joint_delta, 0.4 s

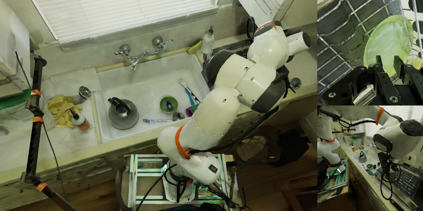R joints -40 22 -4 -105 34 119 -49, 521 -352 169, 28 37 -88, 18 88 43, 27. Camera -174 107 1075, 45 0 -89, 0 -100 0

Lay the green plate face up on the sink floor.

R489557490563494478532501
